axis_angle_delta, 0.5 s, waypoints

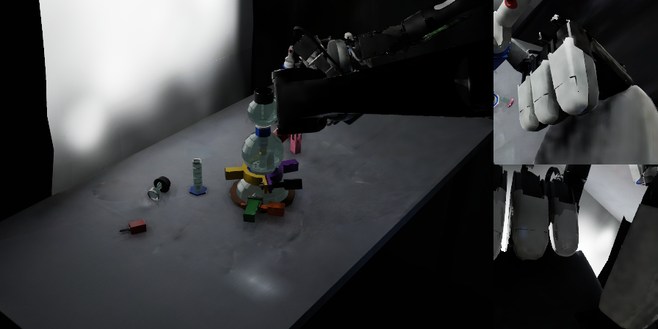R 542 -282 69, 5 44 -90, -99 -8 -9, 44, tips 43 108 69, 46 39 76, 27 74 5, 40 74 -9, 51 73 -27. L 521 -101 199, 74 5 -67, 28 -93 24, 34, tips 35 -103 70, 35 -42 72, 12 -75 5, 24 -76 -10, 38 -77 -26. Camera -248 942 737, 56 -66 -51, -76 -65 0

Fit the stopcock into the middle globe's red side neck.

right position: 0.5 0.4 -0.9; rotation: -0.74 -0.57 0.35 19.9; gripper: 5.2; thumb: 0.0 0.1 0.0; index: 0.0 0.0 0.0; ring: 0.0 0.0 0.0
left position: 0.0 0.0 0.0; rotation: -0.25 0.47 0.85 0.1; gripper: 0.0; thumb: 0.0 0.0 0.0; little: 0.0 0.0 0.0
